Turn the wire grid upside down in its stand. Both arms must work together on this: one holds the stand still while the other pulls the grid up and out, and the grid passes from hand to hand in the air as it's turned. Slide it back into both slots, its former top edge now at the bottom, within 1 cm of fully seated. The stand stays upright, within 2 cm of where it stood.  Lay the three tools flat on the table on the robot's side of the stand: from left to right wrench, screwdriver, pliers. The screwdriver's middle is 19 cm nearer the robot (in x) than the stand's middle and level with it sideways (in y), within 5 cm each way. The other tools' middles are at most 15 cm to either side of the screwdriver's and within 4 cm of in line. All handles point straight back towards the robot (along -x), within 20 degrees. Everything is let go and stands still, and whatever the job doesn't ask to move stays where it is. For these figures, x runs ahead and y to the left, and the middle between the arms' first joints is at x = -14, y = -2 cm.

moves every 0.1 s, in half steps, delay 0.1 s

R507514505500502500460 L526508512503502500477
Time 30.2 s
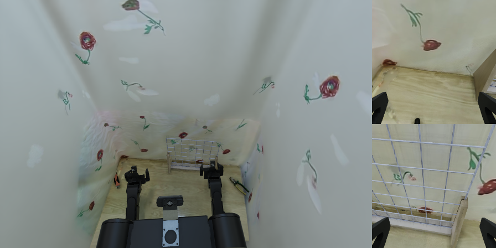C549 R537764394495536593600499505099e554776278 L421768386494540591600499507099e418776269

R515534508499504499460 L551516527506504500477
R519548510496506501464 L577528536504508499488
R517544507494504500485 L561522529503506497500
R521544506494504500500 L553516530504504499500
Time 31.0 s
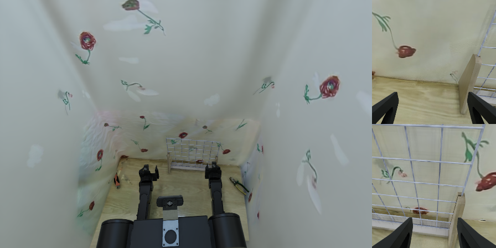C549 R541773397498534594600500502049e554776278 L440775395497532595600497504076e428777275

R524548506494506500500 L563516535508508503500
R525556507494506500500 L570526540505508503500
R519544507494506500500 L554520527501506501500
R521544506494506500500 L561518526503506500500e508498536
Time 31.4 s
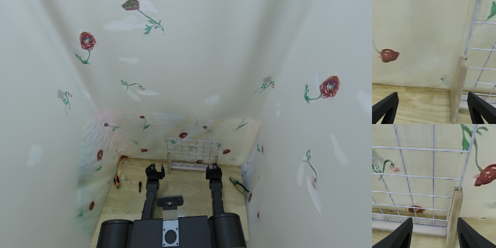C549 R543780398501535594600500499049e554776278 L450778400501528596600498499076e430777280

R522544507497506500500 L562516534507506502500e504496544
R526554509494506500500 L580522542505512503500
R519542507494504500500 L552520529503506500500
R521538508496506498500 L558520526501506499500
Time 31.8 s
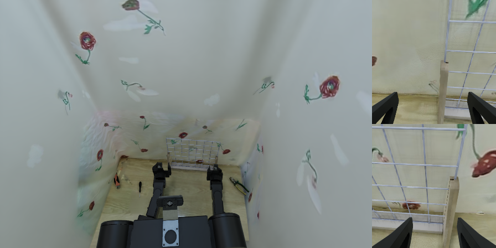C549 R546787399503536593600500497049e554776278 L460781405503523597600498497076e432777287

R523534514499506499500 L565520531506506500500e510492547
R523542514497506500500 L574520539507506502500e510488560
R521534511497506500500 L563516529503510503500
R519530510497504500500 L545518521501506501500
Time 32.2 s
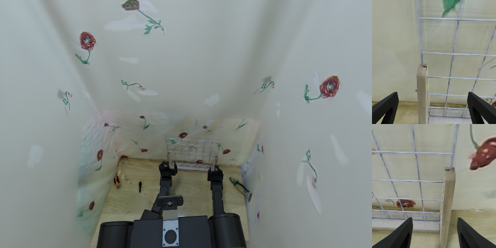C549 R549792401505536593600500494049e553776279 L470783411506519598600499494076e435776293

R516526510497504500500 L543514518
R518524511 L547512520503504500500e505490541
R516520510 L544504520503506500500e496488544
R515516508 L534504518502508506500
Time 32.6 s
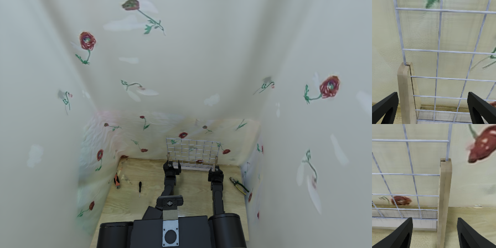C549 R550795402507536593600500493049e553776280 L479785413508516598600497492076e438775298

R517514507499504499500 L513508515
R515512508 L513512512
R515512508 L516506512501502501500e491490529
R515512508 L522500513e489490533
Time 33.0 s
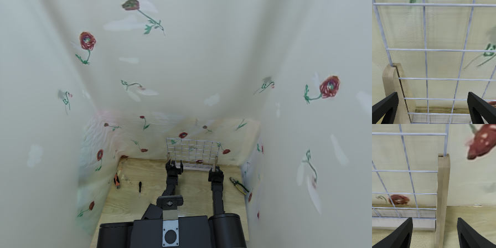C549 R550797402507536593600500492049e553776280 L479788414506516598600497494076e438774302

R514512507 L526496514504508504500
R514510507 L505504512
R514506507 L498508507
R514504507 L497502505
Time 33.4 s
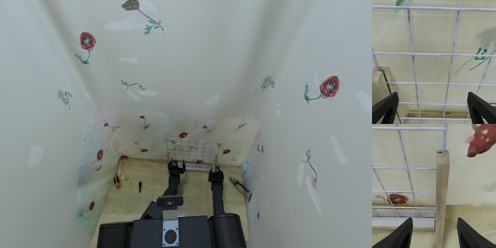C549 R551798402507537593600500492049e553776280 L483787416509515598600498491076e438773305

R514502507 L497500505
R514502507 L498500507
R511502504 L497500505
R506502500
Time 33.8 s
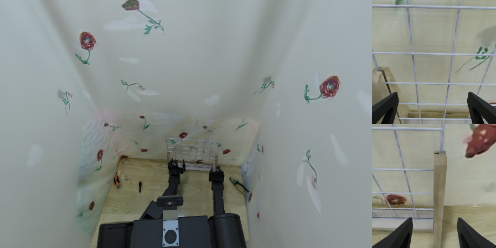C549 R552799403508537593600500492049e554776281 L483787416509515598600498491076e437772305

hold
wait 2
R503506519 L502500517
R505514536500502500500 L502498533503500500500
R504514544 L503496540
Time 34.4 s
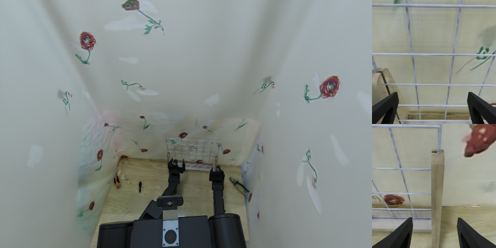C549 R553800405508537593600499491049e554776283 L483787418510514599600499490076e437772307

R502514536 L505498533
R501518523 L506502524500498500500e499484535
R499514511 L512500513e497486530
R499508511 L518496511501504504500
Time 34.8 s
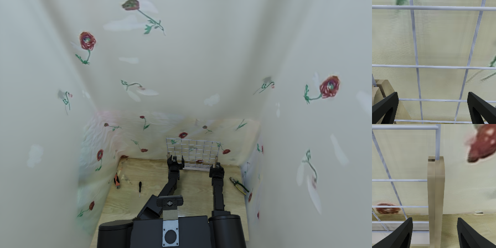C549 R554802412509537593600500490049e554775290 L484786424509513599600500491076e437769314

R499506514 L505502512
R500506516 L498506513
R498506515 L501500513
R499506514 L502498514501500499500
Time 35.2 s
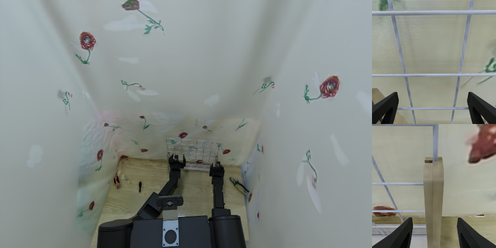C549 R555803414510537593599500490049e554775293 L483787426509513599600501490076e437767318

R498506515 L505498514e497486524
R498504510500500500460 L504500510499500499460e495490518
R497502503500500500460 L508496503503502503460
R496502498500498500465 L499500499501500501460
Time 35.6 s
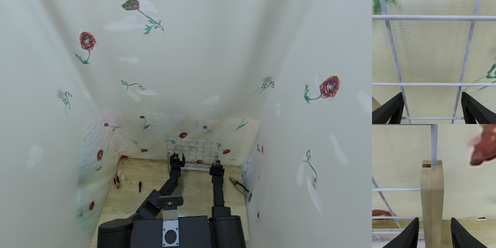C549 R555803416509536593599500490016e554775295 L484786429510513599599499490055e436765320

R496502498500498500485 L500502497500500500460
R496502498500500500485 L500502497501500501460
R497502497499500501485 L500502497501500501460
R496502498
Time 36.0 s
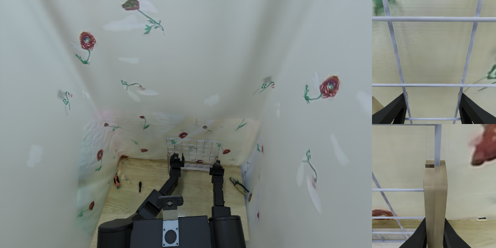C549 R555803416509536593599500490016e554775295 L484786429510512599599499490055e436765321

hold
hold
hold
L501474499
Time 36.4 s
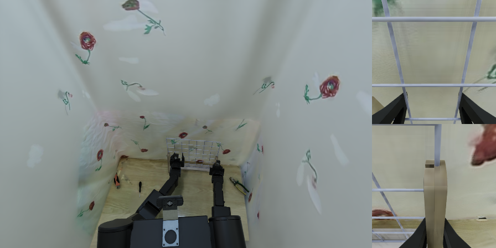C549 R555803416509536593599500490016e554775295 L484786429510512599599500490055e436765320

L501450499
L501426499504500499490
L501402499512500495490
L507396502516502494490
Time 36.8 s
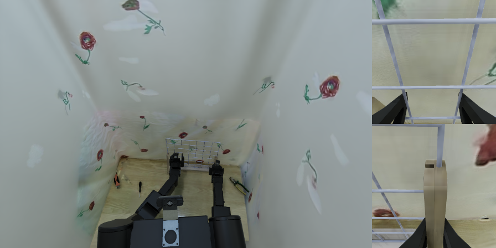C549 R553803416508537593600501492016e554775295 L483783427508518598600502491055e434766320

R507500499 L511380504516504494490e478486520
R504500499 L510390502510502496490e477484526
L510392505512504495490
L513388499515504492490
